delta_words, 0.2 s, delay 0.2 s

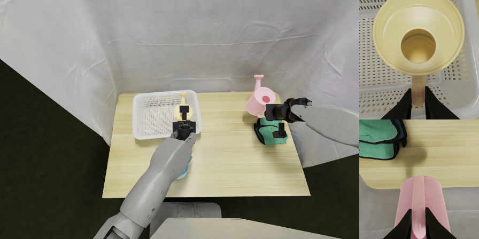R 401 694 371, 0 91 42, -100 0 0, 15. L 29 796 353, 0 83 55, 100 -1 1, 15. Base. Head 0 64. Camera 926, 1 90 44, 100 -1 0

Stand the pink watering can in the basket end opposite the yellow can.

R left 21 up 5 near 3 cw 1 tipright 1 close 15 L left 2 down 19 near 1 tipaway 0 open 25 B500500500
